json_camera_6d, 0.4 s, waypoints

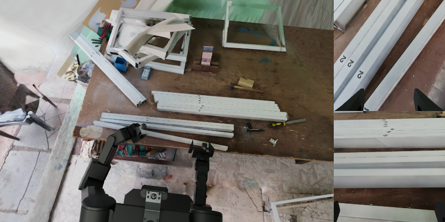R 208 196 1244, 9 -68 73, 99 12 -1, 99. L -145 125 1250, 55 -5 84, 44 87 -23, 50. Camera 1297, 2 -44 -90
{"right": {"position": [0.208, 0.196, 1.244], "rotation": [0.078, -0.723, -0.686, 0.993, 0.118, -0.011], "gripper": 0.099}, "left": {"position": [-0.145, 0.125, 1.250], "rotation": [0.711, -0.496, -0.498, 0.441, 0.867, -0.233], "gripper": 0.050}}

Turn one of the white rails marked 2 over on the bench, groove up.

{"right": {"position": [0.208, 0.196, 1.244], "rotation": [0.078, -0.723, -0.686, 0.993, 0.118, -0.011], "gripper": 0.099}, "left": {"position": [-0.113, 0.120, 1.275], "rotation": [0.872, -0.208, -0.444, 0.038, 0.931, -0.362], "gripper": 0.041}}
